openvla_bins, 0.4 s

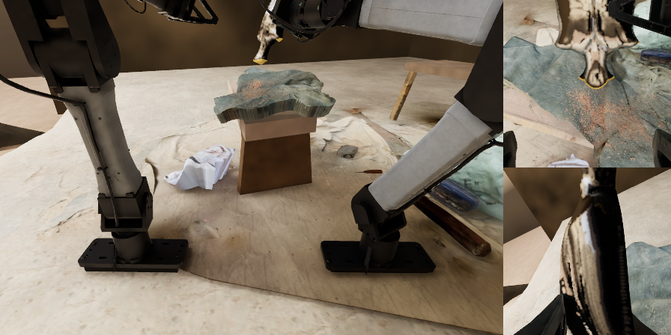R 63 -348 642, -41 -38 83, 84 21 51, 29. L -104 -330 613, 80 21 57, 45 43 -79, 88. Camera 425, -1 -89 -46

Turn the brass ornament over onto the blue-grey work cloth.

121 138 117 160 160 42 0 129 128 128 128 127 128 228
